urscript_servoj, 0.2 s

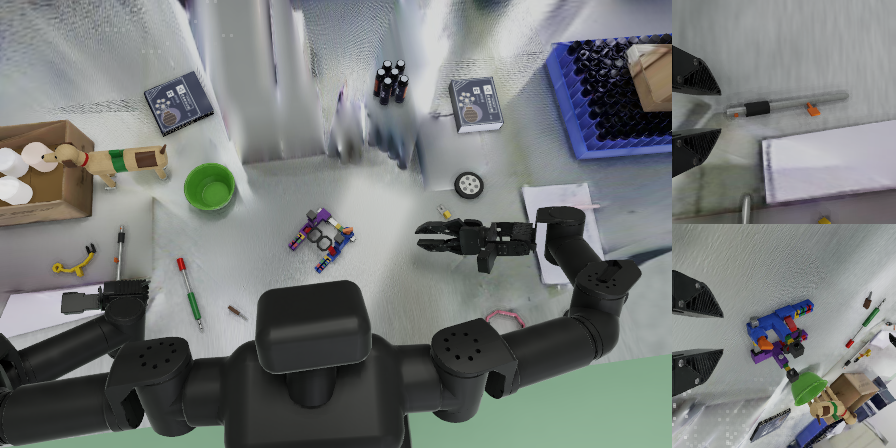R joints -56 -75 97 -68 3 -70 6, 339 -273 138, 18 87 -46, 73 20 65, 30. L joints -50 97 -101 -137 154 -60 60, 164 530 70, -11 43 -90, 99 11 -7, 32. Camera 43 -41 1224, 30 -1 -96, -4 -100 -1
servoj([-0.9784, -1.3152, 1.6919, -1.1943, 0.0558, -1.2167, 0.1079]) # right
rq_move(184) # right
servoj([-0.8760, 1.6975, -1.7572, -2.3944, 2.6808, -1.0539, 1.0547]) # left
rq_move(179) # left

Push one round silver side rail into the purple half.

rq_move(182) # right
servoj([-0.8376, 1.6991, -1.7120, -2.3439, 2.8487, -1.1702, 0.9138]) # left
rq_move(177) # left
